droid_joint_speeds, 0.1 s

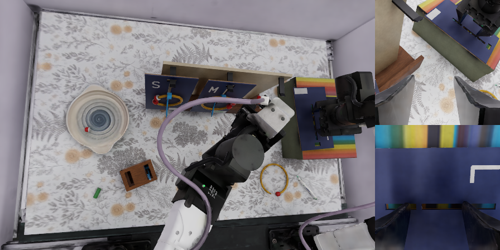R joints 3 121 109 -78 31 89, 412 -338 128, 5 -52 -85, -100 -8 -1, 56. L joints -37 97 73 12 18 -16, 381 -57 259, 57 -80 -20, -73 -60 33, 44. Camera 315 218 702, 12 -19 -97, -1 -98 19

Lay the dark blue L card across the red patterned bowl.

[0.04, 0.02, 0.03, -0.03, 0.00, 0.05, 0.39, 0.00, 0.00, 0.00, 0.00, 0.00, 0.00, 0.52]
